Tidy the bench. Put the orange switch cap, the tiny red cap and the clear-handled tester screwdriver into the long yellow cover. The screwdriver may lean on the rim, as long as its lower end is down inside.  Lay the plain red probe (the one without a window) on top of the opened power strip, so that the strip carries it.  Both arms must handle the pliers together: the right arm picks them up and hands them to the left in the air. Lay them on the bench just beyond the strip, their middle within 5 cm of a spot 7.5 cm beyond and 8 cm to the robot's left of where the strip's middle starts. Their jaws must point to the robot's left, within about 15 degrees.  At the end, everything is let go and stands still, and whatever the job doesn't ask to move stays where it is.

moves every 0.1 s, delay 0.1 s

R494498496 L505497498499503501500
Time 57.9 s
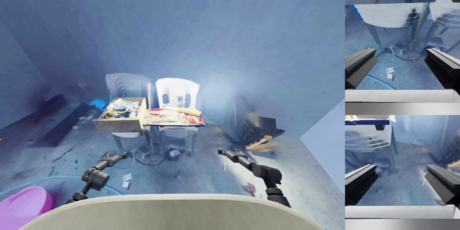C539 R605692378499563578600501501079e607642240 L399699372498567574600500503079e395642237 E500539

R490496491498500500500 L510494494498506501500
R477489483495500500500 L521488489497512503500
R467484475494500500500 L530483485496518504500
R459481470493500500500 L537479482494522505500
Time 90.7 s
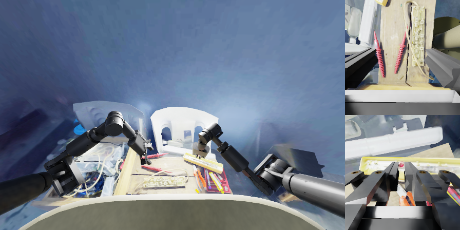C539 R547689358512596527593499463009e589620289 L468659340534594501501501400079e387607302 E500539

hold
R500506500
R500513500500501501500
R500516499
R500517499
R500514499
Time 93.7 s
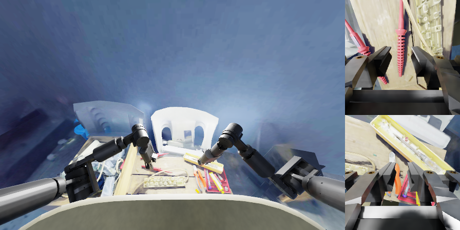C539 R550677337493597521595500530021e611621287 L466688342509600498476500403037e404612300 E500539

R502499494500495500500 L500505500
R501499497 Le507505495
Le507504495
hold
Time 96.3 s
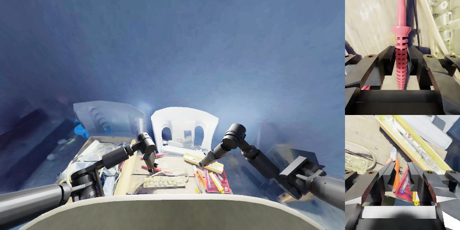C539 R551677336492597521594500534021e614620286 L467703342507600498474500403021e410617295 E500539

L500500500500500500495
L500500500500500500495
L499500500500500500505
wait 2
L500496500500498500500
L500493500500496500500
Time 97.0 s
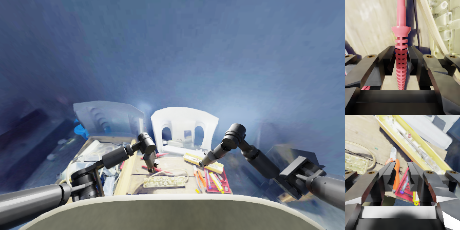C539 R551677336492597521594500534021e614620286 L468702342508600498476500403021e410618295 E500539

L500494500500488500500
L500495500500479500500
L501475499500486500500
L502455498500495499500
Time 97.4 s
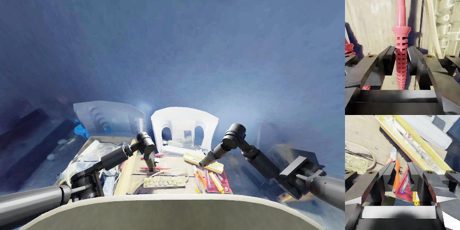C539 R551677336492597521594500534021e614620286 L467697341507600499497500400021e411619293 E500539

L517463484500497499500
L531478468500498500500
L537492462500499500500
L537500462500498500500
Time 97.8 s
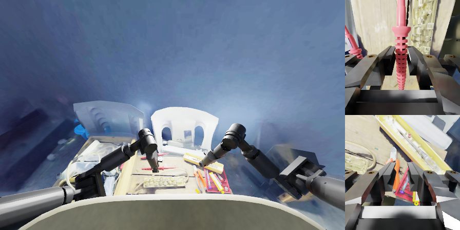C539 R551677336492597521594500534021e614620286 L478685331508600501502501400021e416619291 E500539

L529506469
L522509478
L512510489
L502511497
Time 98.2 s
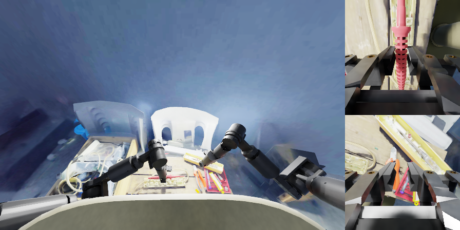C539 R551677336492597521594500534021e614620286 L488689320508600500502500400021e423622286 E500539

L500506500
hold
hold
hold
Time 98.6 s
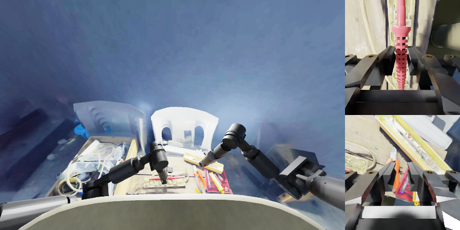C539 R551677336492597521594500534021e614620286 L489690321509600500503500400021e423623285 E500539

L500505499
L499511499501499500500
L499513500
L499513500
L500510500
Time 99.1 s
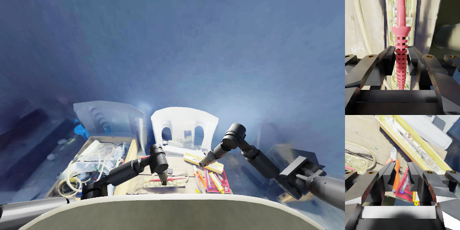C539 R551677336492597521594500534021e614620286 L489695321509600501503501400021e423624284 E500539

L500509500
L500505500e504502495
Le504501496
hold
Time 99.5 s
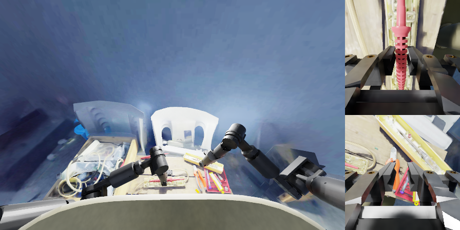C539 R551677336492597521594500534021e614620286 L488698321508600502503502400021e422625283 E500539

hold
hold
L500499500500500500514
L500499500500500500514
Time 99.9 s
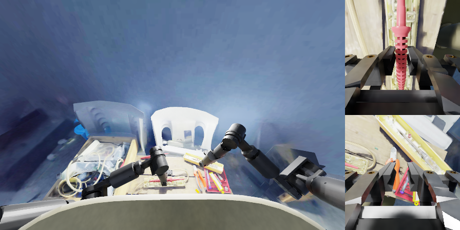C539 R551677336492597521594500534021e614620286 L488698321508600502503502400023e423625283 E500539

L500499500500500500511
hold
hold
hold
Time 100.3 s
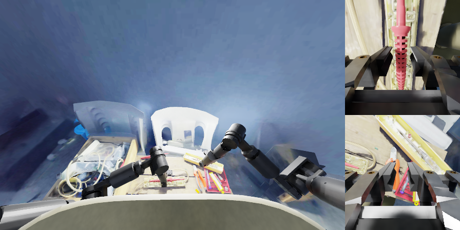C539 R551677336492597521594500534021e614620286 L488698321508600502503501400033e423625283 E500539

R498502500500500500540 L500494500500500500505
R498504499501501500540 L500488500500500500505
R496507496503503500531 L500474501
R493511493504504501512 L499462502
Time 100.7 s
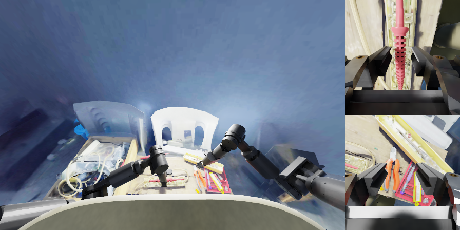C539 R550678335493597524595499532062e613621285 L488692321508600501503501400036e423623284 E500539

R490515492504505501500 L494460518500501497500
R489518491505506501500e499509486 L490462534500501493500
R489516491505505502500e501508487 L488468541500501492500
R491514492505504501500 L488474541500501492500
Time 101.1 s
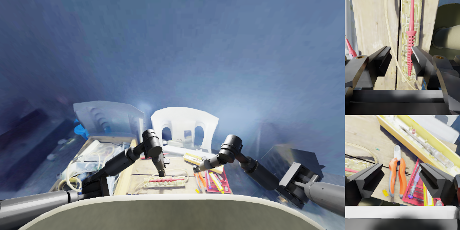C539 R545685331493595531597499524063e612626279 L485675332517599501501500400036e420618292 E500539

R492511493504504501500 L490480535500500493500e475479526
R493509494503503501500 L491484527500500495500e476480524
R496506497 L493489518
R497503498501501500500e503497503 L496494510500500498500
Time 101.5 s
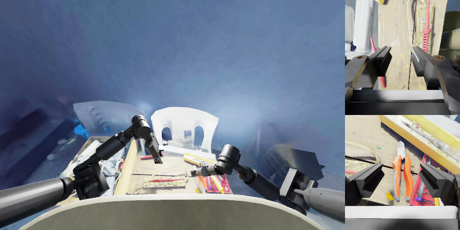C539 R543689329493593536598499520063e611628275 L480669344524597501501501400036e412611300 E500539

R499501499e504496505 L499497505
Le495495504
Le496496504
hold
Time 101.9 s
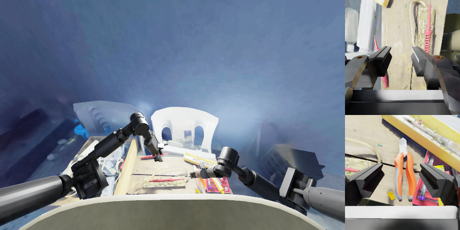C539 R542690328494593536598499519063e612628275 L481668345526597500501500400036e411610301 E500539

hold
hold
R501507501
R502513502500498501500
R503517502
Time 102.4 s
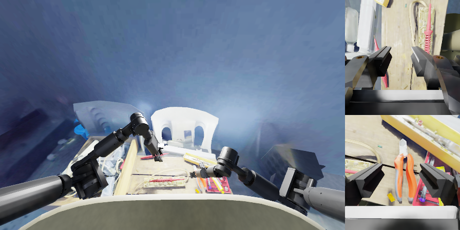C539 R542692330492593537598500520063e613628275 L481668345526597500501500400036e410610301 E500539

R504521502500498500500
R502520501
R501517500
R500513499
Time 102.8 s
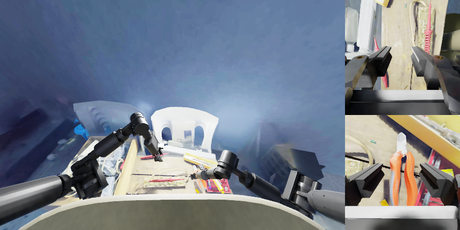C539 R543700330491593537598500522063e615629272 L481668345526597500501500400036e410610301 E500539

R500511499e502498501
R500506500e502497503
hold
hold
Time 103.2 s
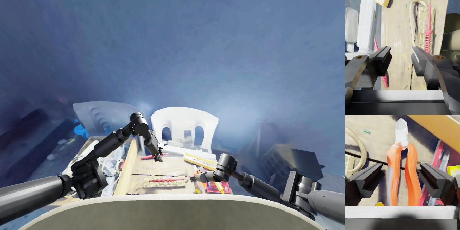C539 R543704329492593536597500522063e615629272 L481668345526597500501500400036e410610301 E500539

hold
R500499500500500500460
R500500500500500500460
R500500500500500500460
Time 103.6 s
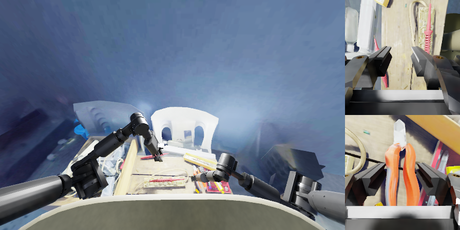C539 R544704329492593536597500522056e616629272 L481668345526597500501500400036e410610301 E500539

R500500500500500500460
R500500500500500500460
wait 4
R500492500
R499485500
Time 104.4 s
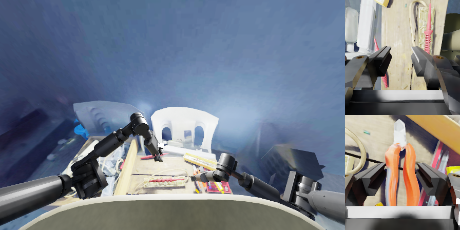C539 R544703329492593536597500522056e615628273 L481668345526597500501500400036e410610301 E500539

R499469501
R498455501
R487461505500490500490
R477472508500481500490
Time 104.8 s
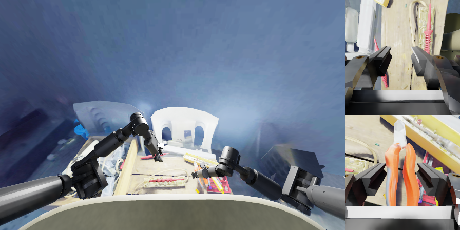C539 R541688330490593535596499529056e615625279 L481668345526597500501500400036e410610301 E500539

R470484511500476501490
R466493513500471501490
R465496513500471500490
R464496513500472500490
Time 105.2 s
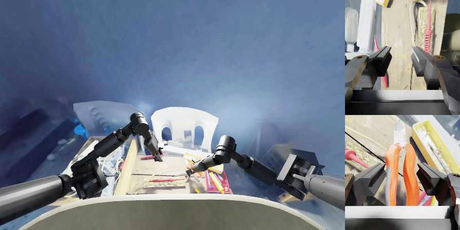C539 R528684335476593528575499566056e612619288 L481668345526597500501500400036e410610301 E500539

R463495513500471501490
R464496512500471501490
R465496512500473501490
R465495512499474501490
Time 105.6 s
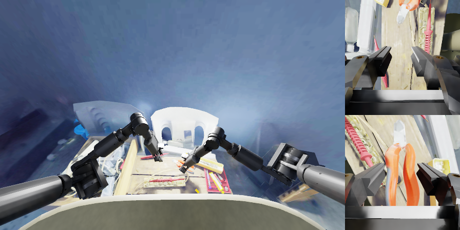C539 R512683340466593514538500593056e603612296 L481668345526597500501500400036e410610301 E500539

R471496509499478500490
R476496507500483500490
R485498505500489500490
R490498503499494501490
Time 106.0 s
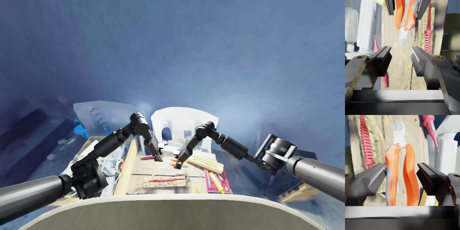C539 R503682344464593504511500599056e593606301 L481668345526597500501500400036e410610301 E500539

R495499501500497501490
hold
hold
hold
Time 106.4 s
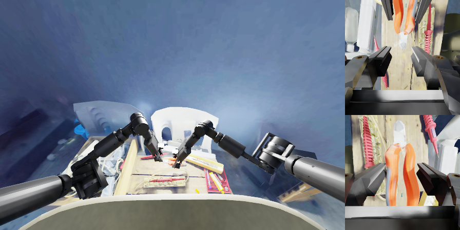C539 R501682344463593503508500600056e591605302 L481668345526597500501500400036e411610301 E500539

hold
L503505499500501500500
L507510498500502500500
L511516498500503500500
L515521497500505500500e504497502
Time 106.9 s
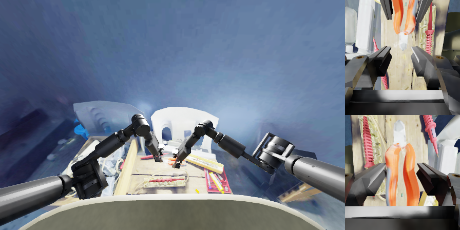C539 R501682344463593503509500600056e591605302 L483672345525597500498501400036e411610301 E500539

L511520498e502497502
L506516499
L504512499
L503510499
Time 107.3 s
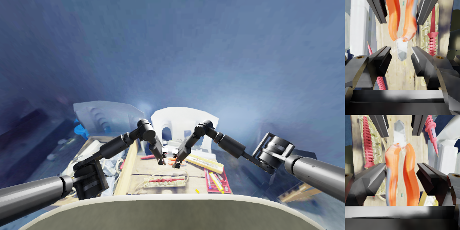C539 R501682344463593503509500600056e591605302 L486680345525597499495500400036e413610301 E500539

L502506500
hold
hold
hold
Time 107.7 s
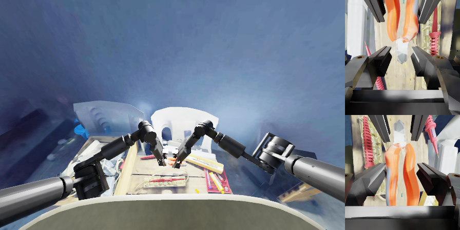C539 R501682344463593503509500600056e591605302 L487681345525597499495500400036e413611300 E500539

L500500500500500500463
L500500500500500500463
L500500500500500500476
L500499500500500500481
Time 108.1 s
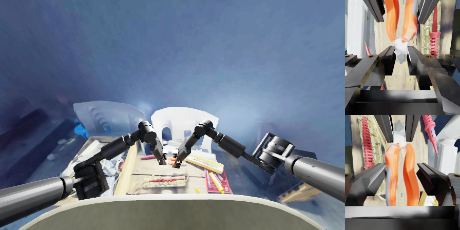C539 R501682344463593503509500600056e591605302 L487681345525597499495500400020e413611300 E500539

L500499500500500500481
L500500500500500500481
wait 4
R500499500500500500515
R500499500500500500515
R500499501500500500514
